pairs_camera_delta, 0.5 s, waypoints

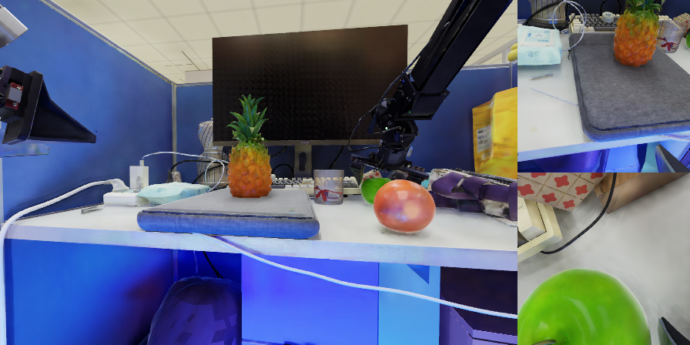R 314 38 619, 9 71 69, 83 33 -45, 87. L -229 -35 271, 41 19 89, 91 -11 -39, 88. Camera 99, 0 -100 -2

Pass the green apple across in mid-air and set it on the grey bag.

R: position x=+0 y=+1 z=+2 grip=-1 | L: position x=+0 y=+0 z=+0
